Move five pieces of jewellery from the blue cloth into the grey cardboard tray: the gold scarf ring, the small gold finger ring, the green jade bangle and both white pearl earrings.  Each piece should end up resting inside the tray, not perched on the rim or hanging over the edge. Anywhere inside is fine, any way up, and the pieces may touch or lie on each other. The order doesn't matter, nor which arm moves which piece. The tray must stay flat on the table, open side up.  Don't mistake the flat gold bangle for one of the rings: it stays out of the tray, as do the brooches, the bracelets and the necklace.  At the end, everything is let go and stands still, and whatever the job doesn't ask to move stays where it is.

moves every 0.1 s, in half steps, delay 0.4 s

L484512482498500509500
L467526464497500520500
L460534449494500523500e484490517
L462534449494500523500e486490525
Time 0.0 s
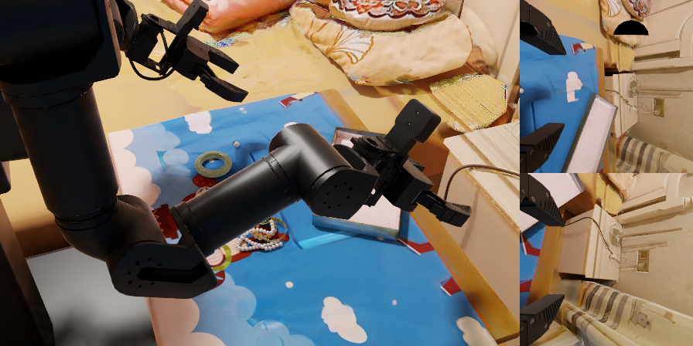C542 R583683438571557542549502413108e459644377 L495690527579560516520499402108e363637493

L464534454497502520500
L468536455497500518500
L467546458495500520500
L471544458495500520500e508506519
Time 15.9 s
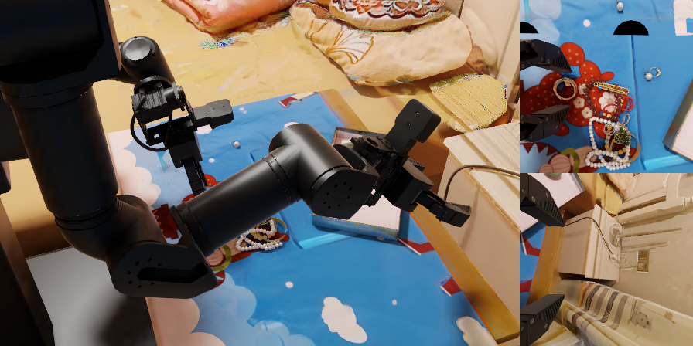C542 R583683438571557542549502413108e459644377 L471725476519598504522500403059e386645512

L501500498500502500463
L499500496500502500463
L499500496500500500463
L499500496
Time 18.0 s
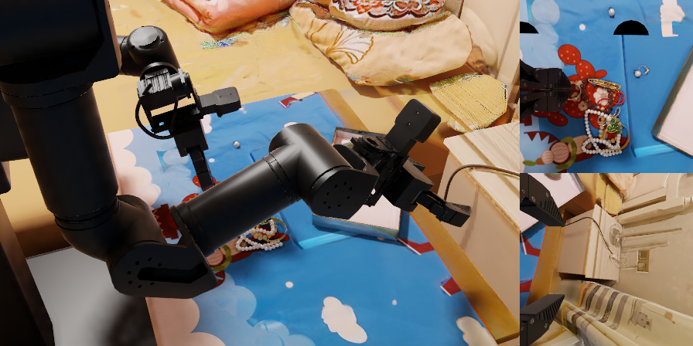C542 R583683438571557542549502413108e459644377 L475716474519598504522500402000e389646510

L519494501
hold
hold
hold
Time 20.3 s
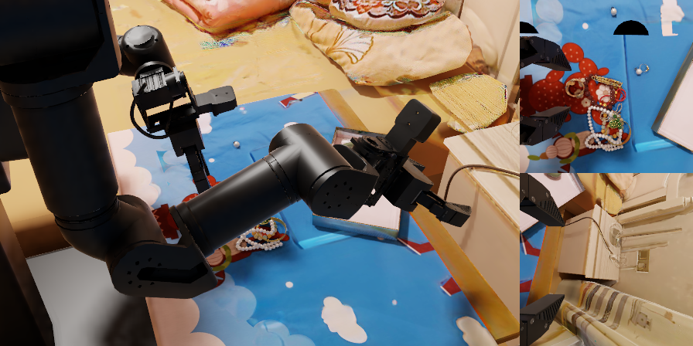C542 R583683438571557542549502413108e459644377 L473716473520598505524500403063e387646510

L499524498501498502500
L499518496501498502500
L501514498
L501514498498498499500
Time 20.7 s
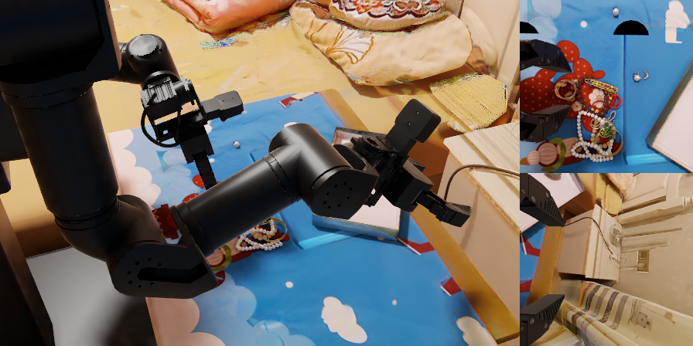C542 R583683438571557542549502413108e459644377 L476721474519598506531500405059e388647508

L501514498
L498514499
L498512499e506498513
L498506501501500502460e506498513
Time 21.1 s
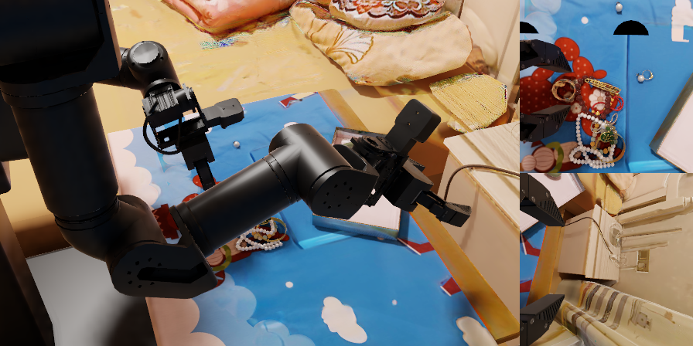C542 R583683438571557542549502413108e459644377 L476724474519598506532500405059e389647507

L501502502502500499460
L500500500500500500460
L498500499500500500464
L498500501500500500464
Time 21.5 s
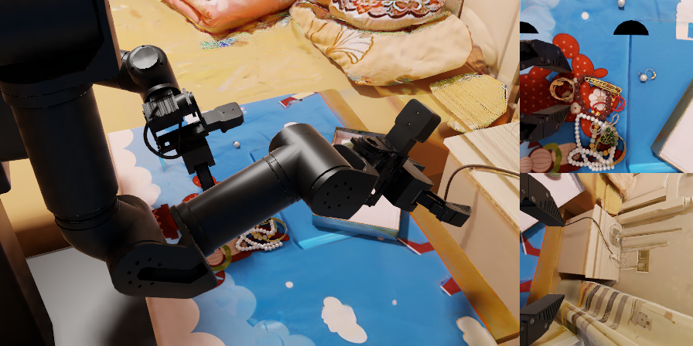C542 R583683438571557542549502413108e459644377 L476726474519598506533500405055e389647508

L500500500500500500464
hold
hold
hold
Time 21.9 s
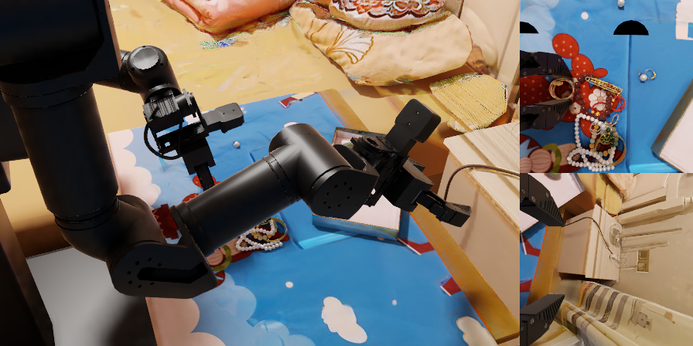C542 R583683438571557542549502413108e459644377 L476726474519598506533500405037e389647509

hold
L500476500
L500450500
L513440502
L521442502
L547458503
L568472505
L571482508
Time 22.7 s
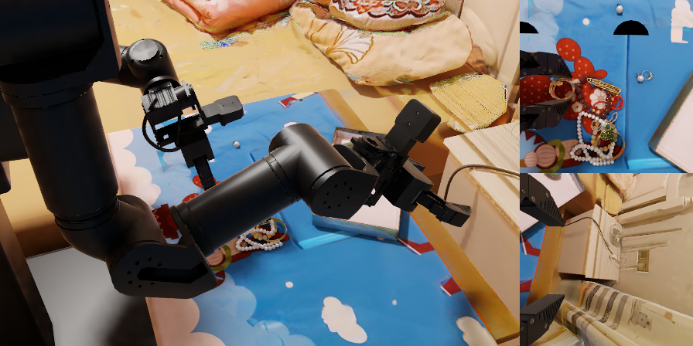C542 R583683438571557542549502413108e459644377 L475721474518598506532500405037e390647509

L573488508
L575494507e577498515
L579494508e581494522
L551498510
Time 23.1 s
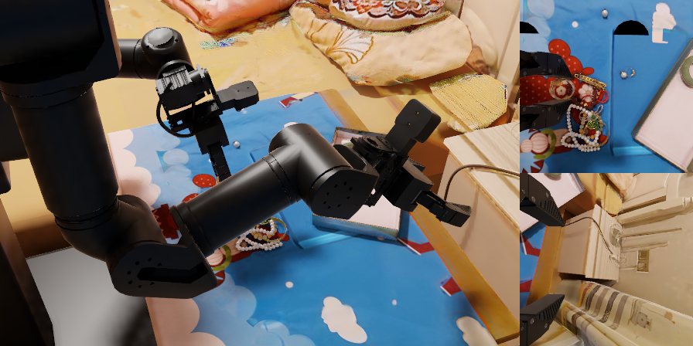C542 R583683438571557542549502413108e459644377 L484713474518598506532500405037e397648507

L552498506
L562500499
L578496502e580482516
L551498502e555482526
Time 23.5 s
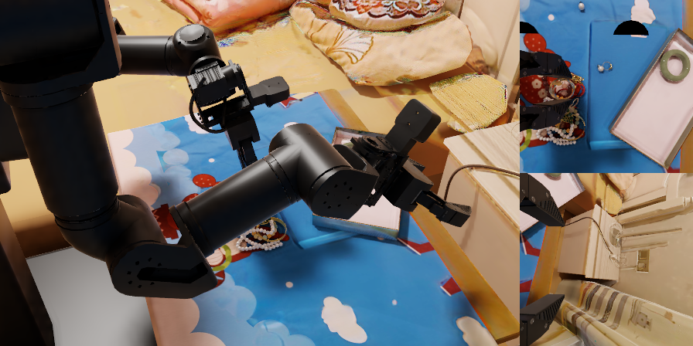C542 R583683438571557542549502413108e459644377 L498712475519598506533500405037e411648509

L551500510
L561502503
L578496504
L551496502e554474513
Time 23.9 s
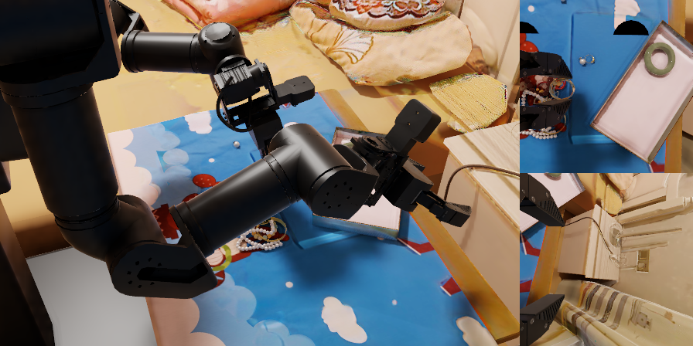C542 R583683438571557542549502413108e459644377 L510712475519598506533499406037e423646510

L549500504e554470515
L561508509
L577504507
L551500504
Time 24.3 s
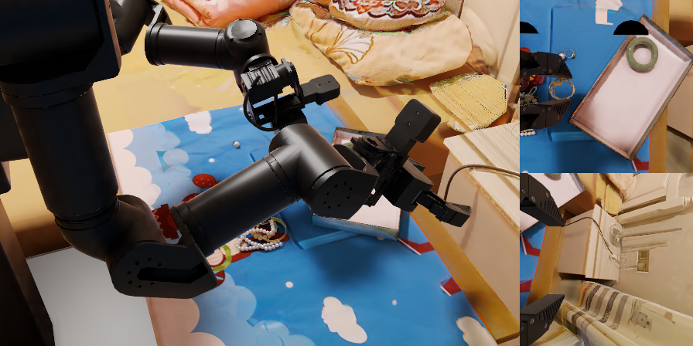C542 R583683438571557542549502413108e459644377 L522712476519598506533499406037e435642510

L545512504
L547524503e557458490
L549522503e561452487
L538514510
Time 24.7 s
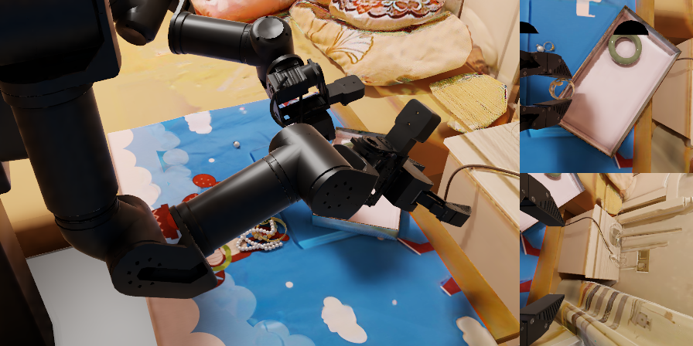C542 R583683438571557542549502413108e459644377 L534713477519598506533499406037e446635510

L520518505
L511524501
L504526501
L504520501
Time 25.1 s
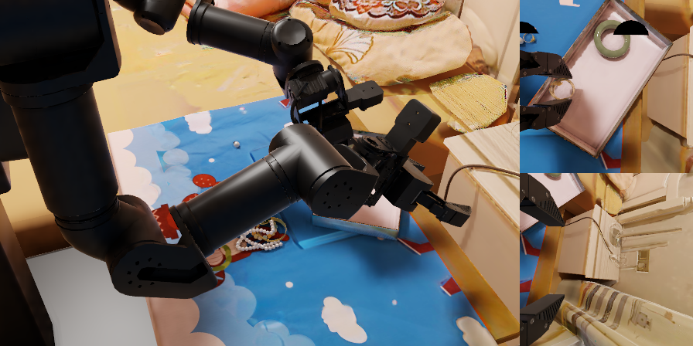C542 R583683438571557542549502413108e459644377 L542717478519598506533499405037e456629508

L504516501
L504512499
L503512497e512486497
L502512499e512486499
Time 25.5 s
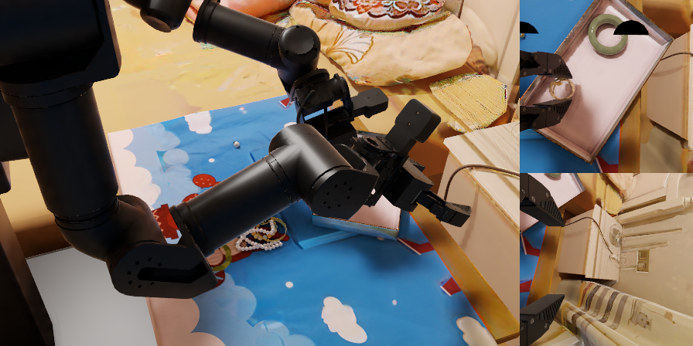C542 R583683438571557542549502413108e459644377 L544721478519598506533500405037e459626505

L501514510
L500508506502500499514
L500502500500500500514
L501498496500500500513
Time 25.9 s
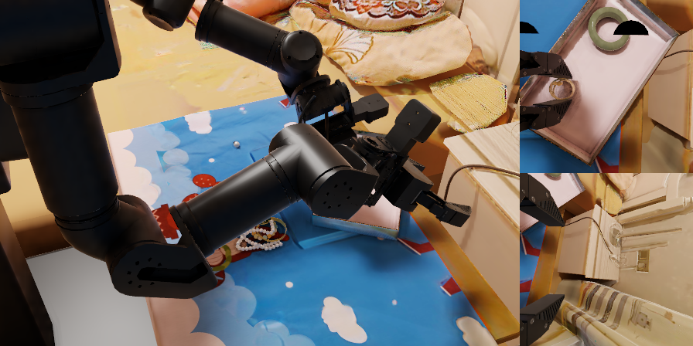C542 R583683438571557542549502413108e459644377 L545724477519598505533499406037e461624504

L501500498500500500506
L501500496
hold
hold
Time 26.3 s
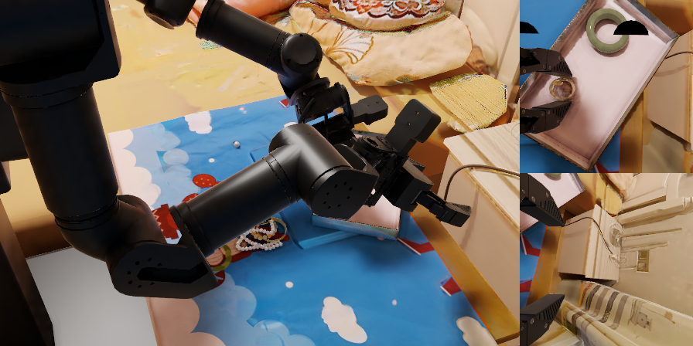C542 R583683438571557542549502413108e459644377 L545726478519598506533500406046e462623504

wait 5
L498476501
L497454503
L479446521499500502484
L458450533497500505484
L446468545497500505487
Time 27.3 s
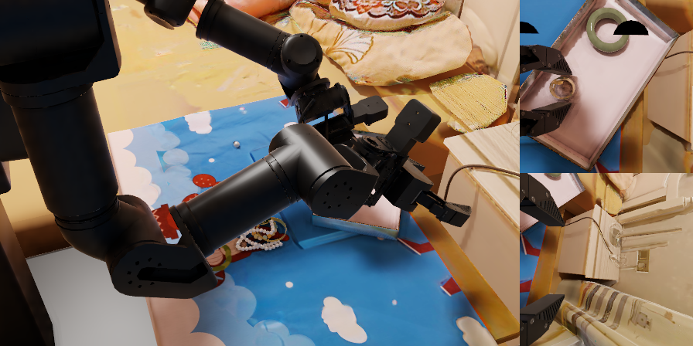C542 R583683438571557542549502413108e459644377 L545725478519598506533500406050e461624504

L444482543497500503494
L444490543497500505500
L442494544e454506557
L444496545497500505500e454502555
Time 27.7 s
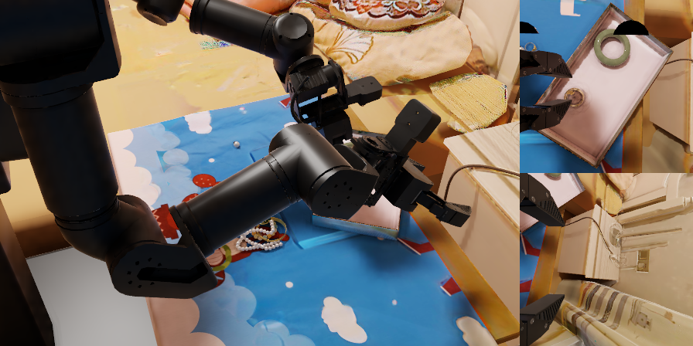C542 R583683438571557542549502413108e459644377 L539716483516599506533501406037e455627514

L441500548
L443500546499500504500
L441500546499500504500
L443500546497500505500
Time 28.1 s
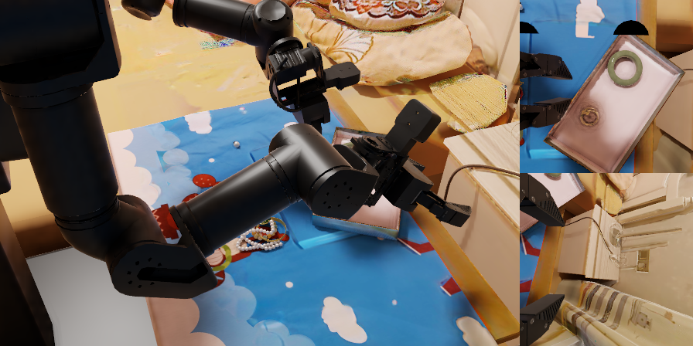C542 R583683438571557542549502413108e459644377 L528713491513599504533500406034e445630526

L443498546
L443498548499500504500
L443500546499500504500
L443500548499500504500
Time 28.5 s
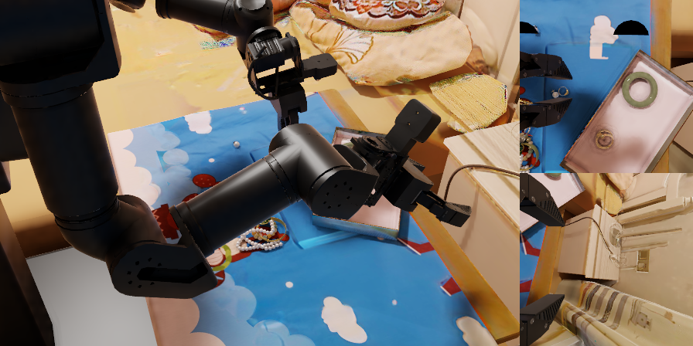C542 R583683438571557542549502413108e459644377 L516714500510599503533500405034e436630535

L441500546497500505500
L444500543497500505500
L467500528
L473502522
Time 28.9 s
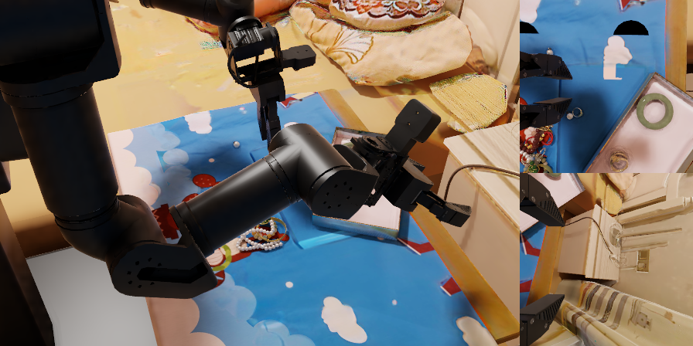C542 R583683438571557542549502413108e459644377 L504714509507600502533500405034e426629542

L473502522499500502500
L469504530
L477502521499500502500
L478502519
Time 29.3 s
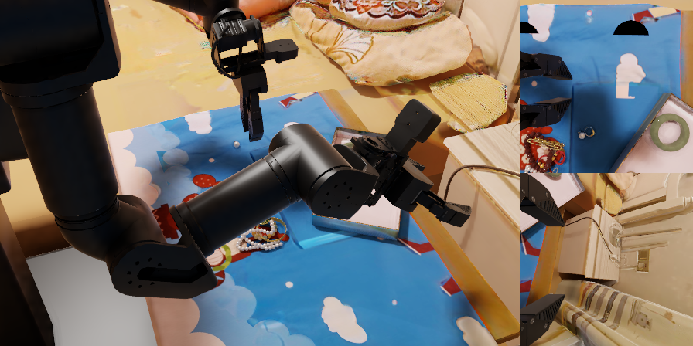C542 R583683438571557542549502413108e459644377 L495714515504600501533500405034e419626548

L486500515
L489504514501500502500
L491506511
L489508514499500504500
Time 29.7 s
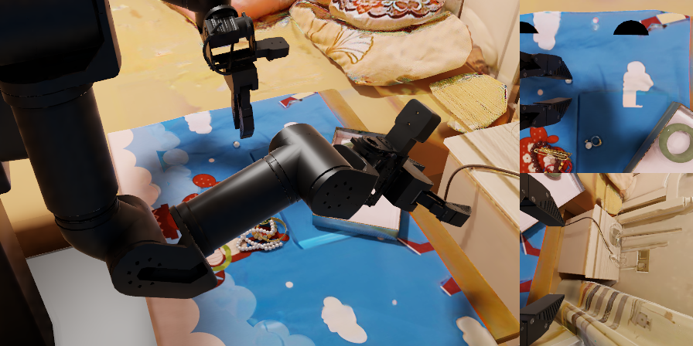C542 R583683438571557542549502413108e459644377 L490715519502600500532500405034e415624550

L487508512
L493506510
L495504506
L495502506
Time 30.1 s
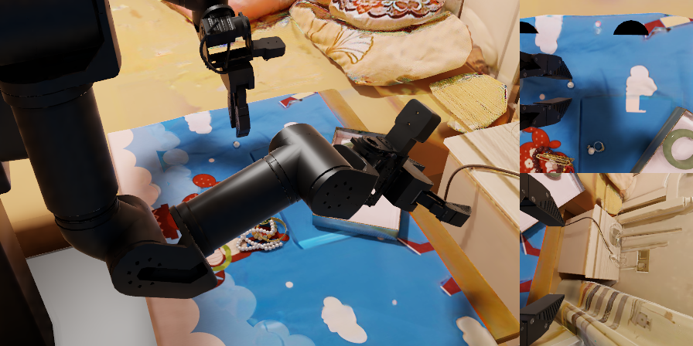C542 R583683438571557542549502413108e459644377 L488716521501600500532500405034e414623551

L497502503
L497500505
hold
hold
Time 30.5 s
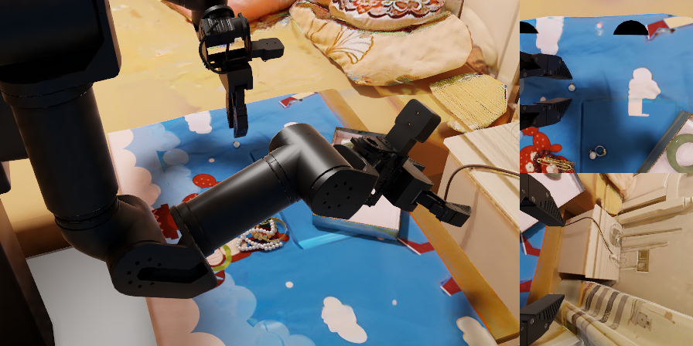C542 R583683438571557542549502413108e459644377 L487717522500600500532500405034e414623551

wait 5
L500516500
L500530500
L499532496
L498520494
L499516496
L501518498
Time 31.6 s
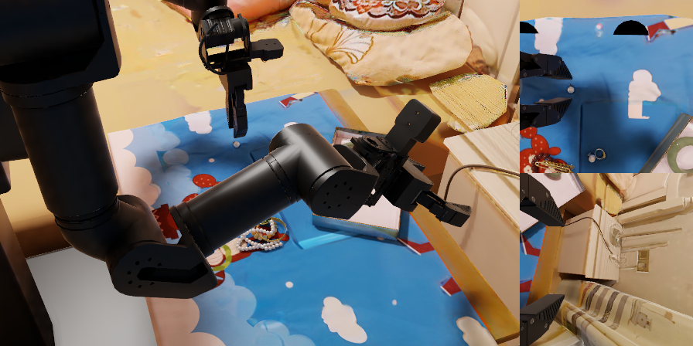C542 R583683438571557542549502413108e459644377 L486719523500600500532500405034e414623551

L501518496
L501516496
L501512498
L501510498
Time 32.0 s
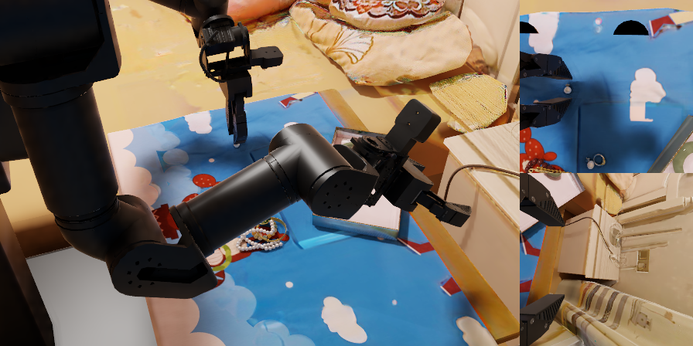C542 R583683438571557542549502413108e459644377 L486723523500600500532500405034e415625550

L501512498
L503508497500500500467
L501504498500500500467
L503500497500500500476
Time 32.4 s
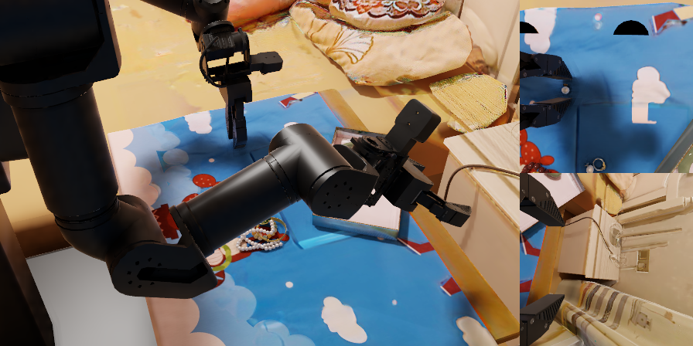C542 R583683438571557542549502413108e459644377 L486726523500600500532500405034e415625549

L501500498500500500484
L501500498500500500484
L501500498500500500484
hold
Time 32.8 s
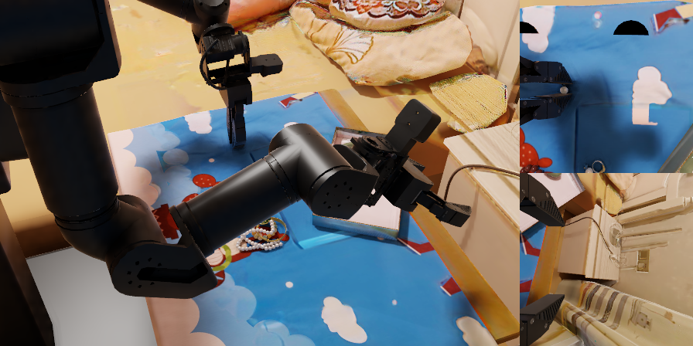C542 R583683438571557542549502413108e459644377 L486727523500600500532500405018e416626549

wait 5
L502476499
L502454499
L522438496500496494490
L538436489500494492490
L553452476500494492490
L566470475499494490490
L568480468497494490490
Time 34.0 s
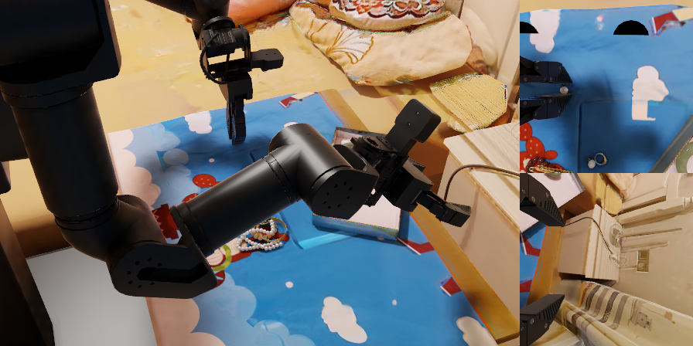C542 R583683438571557542549502413108e459644377 L487721522499600500533500406018e415625549

L566488475500492492490
L569492474500492492490
L568496470498492492490
L569498472498494494490
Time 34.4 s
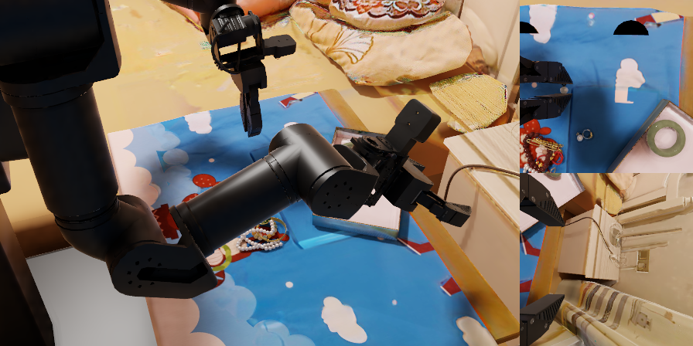C542 R583683438571557542549502413108e459644377 L497713517505600499537497407018e419626548

L566500470500494494490
L568498470500492492490
L568500468498492492490
L568500470498494492490
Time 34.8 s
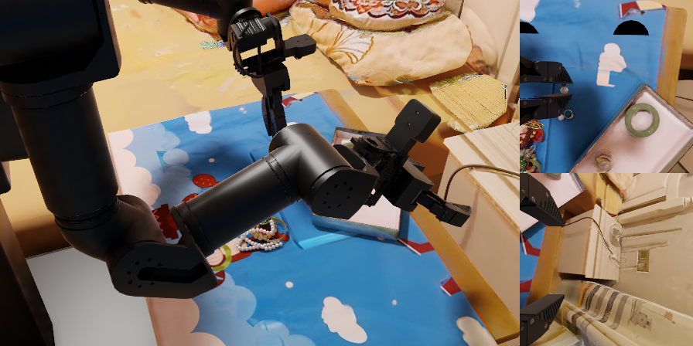C542 R583683438571557542549502413108e459644377 L510712511510599499542494409018e427628542

L567500472500494492490
L567504472500492492490
L566506470498492492490
L566508470498494494490
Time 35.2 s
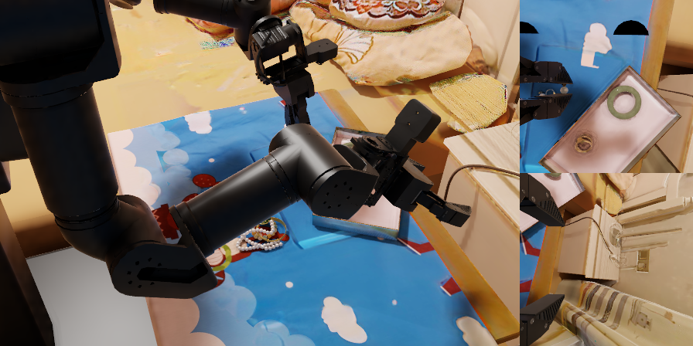C542 R583683438571557542549502413108e459644377 L524712505516599498546491412018e436630535

L559518474500494494490
L550524479500494492490
L537528485500494494490
L524518491499494498490
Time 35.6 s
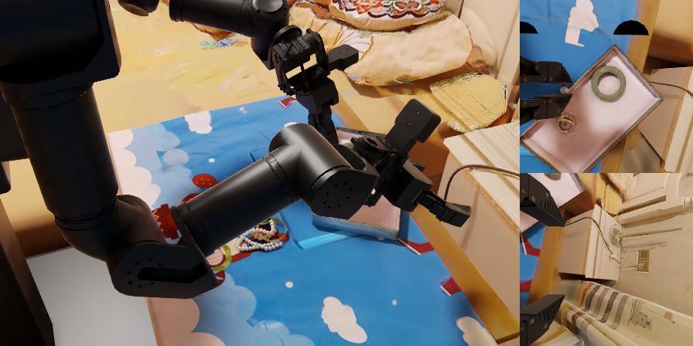C542 R583683438571557542549502413108e459644377 L538713499521598498550488414018e444630527

L513518494499496498490
L506522500
L502526499
L502520499
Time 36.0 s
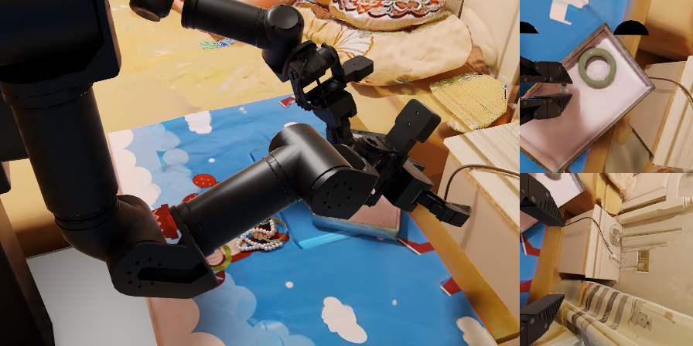C542 R583683438571557542549502413108e459644377 L547717494526597499552485416018e451628520

L504516501499498498490
L502512501
L499514498
L499516498
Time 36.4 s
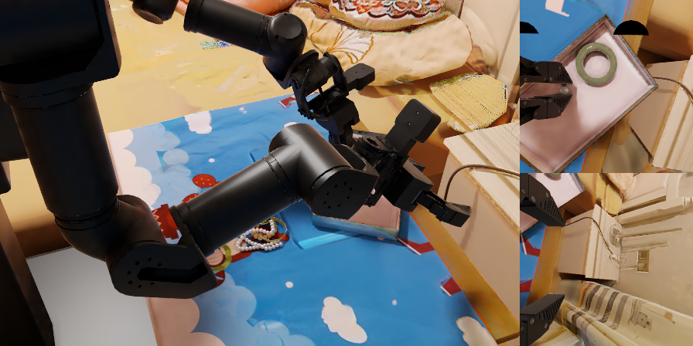C542 R583683438571557542549502413108e459644377 L548721493526596499553485417018e453628517

L500514500
L501506502500500500514
L501500502500500500511e502494508
L502498499500500500508
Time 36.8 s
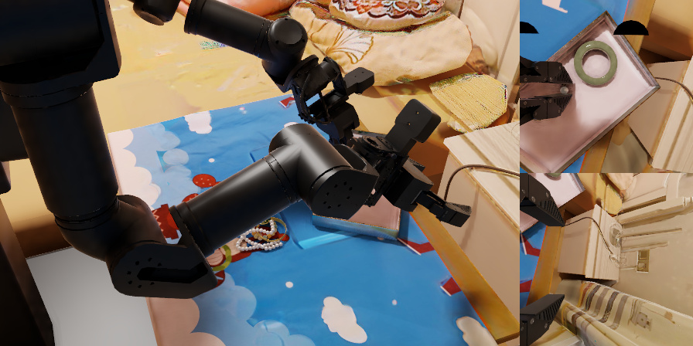C542 R583683438571557542549502413108e459644377 L549724493527596499554484417018e454628516

L502500506
L499502504
hold
hold
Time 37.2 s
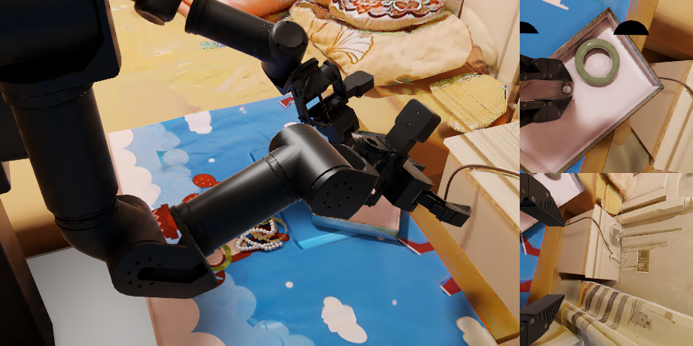C542 R583683438571557542549502413108e459644377 L549725493527596499554484418026e455627515

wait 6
L498476501
L498452501
L476442497499494504507
L454444493497490511507
L436464489495488512505
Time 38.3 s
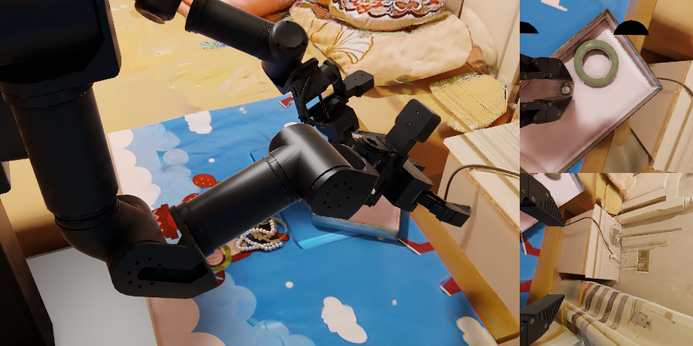C542 R583683438571557542549502413108e459644377 L549724494527596500554485417027e454627516

L433478492496490509500
L427490492499490511500
L429494492499490511500
L428496490496490509500
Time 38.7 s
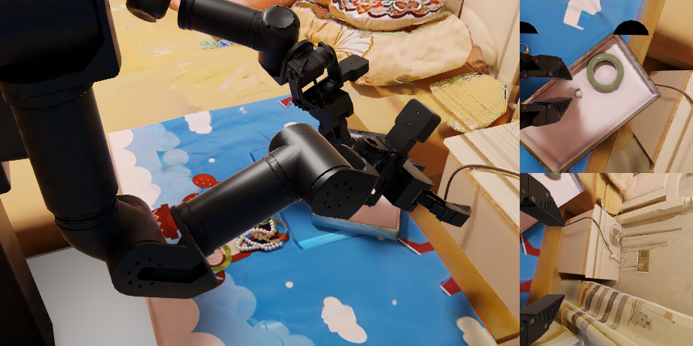C542 R583683438571557542549502413108e459644377 L542715494521598501559488420032e448630522

L429500493496490509500
L457500496498494507500
L465504495498494507500
L464504498500494506500e484498515
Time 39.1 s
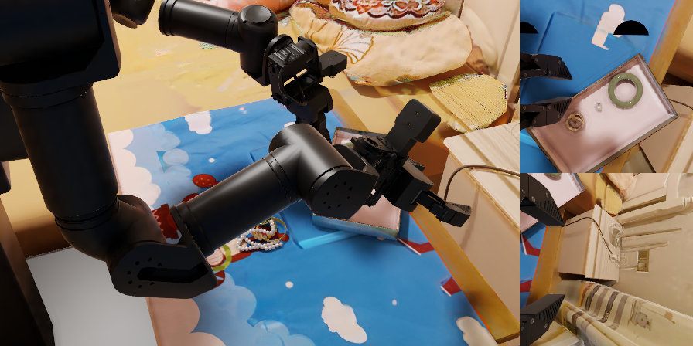C542 R583683438571557542549502413108e459644377 L527712492514599501566492425033e438635525

L460508497500494506500e483498520
L468506497500496506500
L474504495499496504500
L481504499
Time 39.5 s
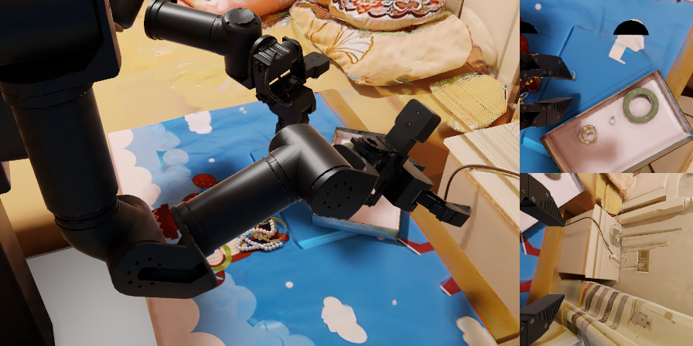C542 R583683438571557542549502413108e459644377 L518713491508600500570494429033e432637526

L485506500499496504500
L490508501500496506500e509490510
L492510500500494506500e512488511
L492510502501496504500
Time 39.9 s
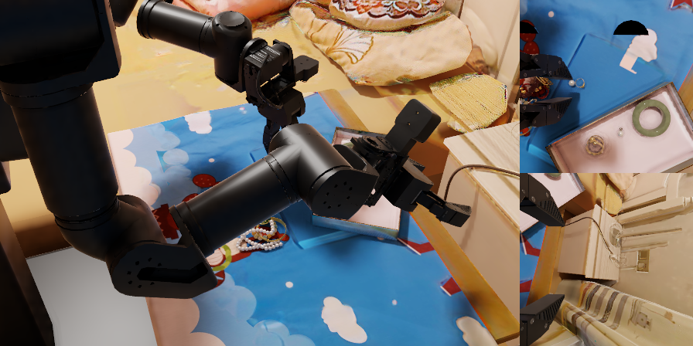C542 R583683438571557542549502413108e459644377 L512714491505600500572496431033e429637529

L492510500499496504500
L496506501
hold
hold
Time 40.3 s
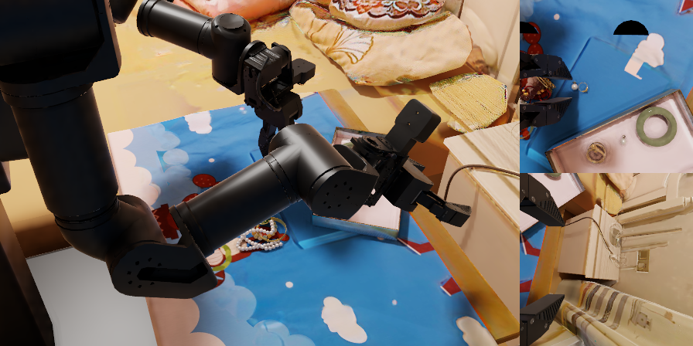C542 R583683438571557542549502413108e459644377 L509716491501600500575499433033e429636530

hold
hold
hold
hold
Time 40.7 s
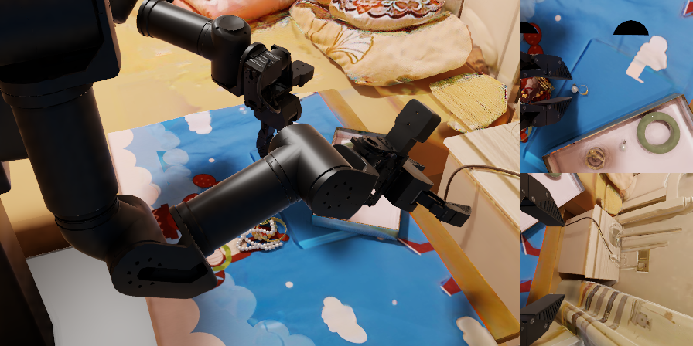C542 R583683438571557542549502413108e459644377 L508717491500600500576500435033e429636530

hold
L499516498
L499528498
L497532497
L495522497
L496518499
L498518499e510492507
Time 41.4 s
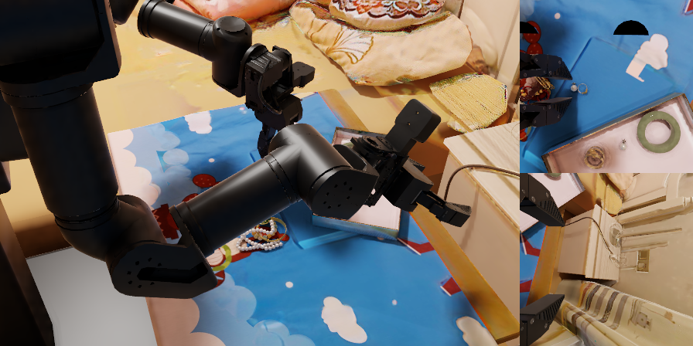C542 R583683438571557542549502413108e459644377 L509719491500600499576500435033e430637529

L498520499e513490509
L499518504
L497514505
L499512502
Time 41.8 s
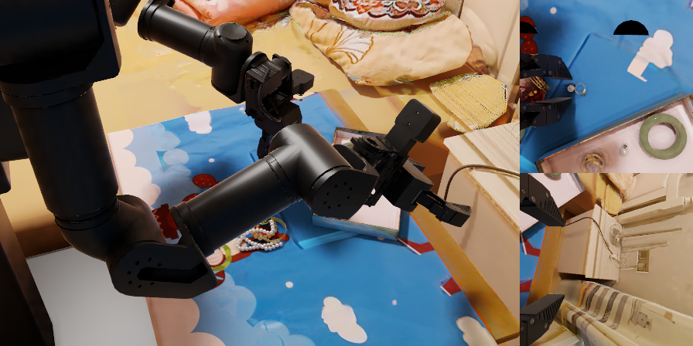C542 R583683438571557542549502413108e459644377 L509723490500600499576499435033e430637528

L500512500
L499508498500500500468
L499504498500502500468
L499502498500502500477
